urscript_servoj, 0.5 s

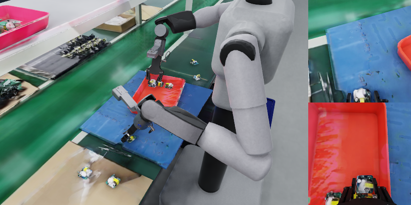R joints 58 43 -77 -89 18 23 61, 397 -61 55, -8 50 -86, 99 17 1, 36. L joints 28 22 -11 -127 2 67 -32, 324 284 29, 48 -14 -87, -28 -96 0, 54. Camera -49 784 715, 36 -68 -64, -89 -46 0
servoj([1.0158, 0.7585, -1.3490, -1.5535, 0.3121, 0.4028, 1.0566]) # right
rq_move(124) # right
servoj([0.4881, 0.3882, -0.1953, -2.2217, 0.0321, 1.1697, -0.5592]) # left
rq_move(60) # left

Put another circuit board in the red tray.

servoj([0.9890, 0.7612, -1.3623, -1.5053, 0.3008, 0.3453, 1.0452]) # right
rq_move(159) # right
servoj([0.4859, 0.3900, -0.1945, -2.2189, 0.0321, 1.1711, -0.5606]) # left
rq_move(159) # left
